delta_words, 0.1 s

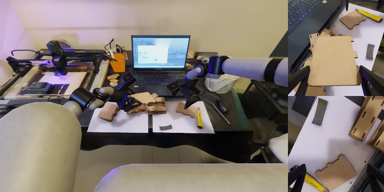R 171 507 459, -24 96 -12, -47 -1 88, 89. L -38 473 441, 73 57 38, 45 1 -89, 71. Base. Camera 624, 0 72 70, 100 0 0

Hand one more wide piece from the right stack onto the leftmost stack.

R right 18 down 9 near 3 tipaway 1 ccw 7 tipright 2 open 1 L left 26 down 13 tipaway 1 ccw 7 tipright 2 close 6
